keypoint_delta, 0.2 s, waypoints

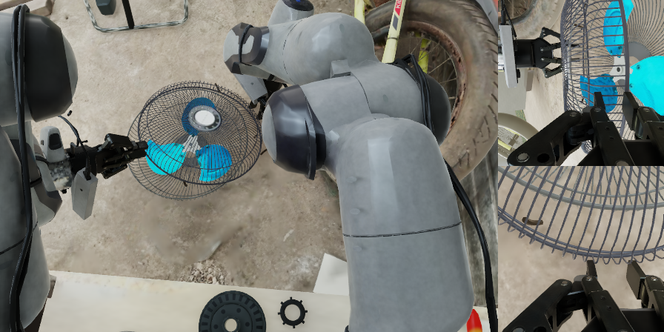R -42 970 581, -28 94 -17, -51 0 86, 36. L -305 852 416, 75 49 45, -41 87 -26, 24. Camera 989, -6 92 40, 100 6 0

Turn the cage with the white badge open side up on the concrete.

R499500499497499503501499495 L503513508503498502505489502
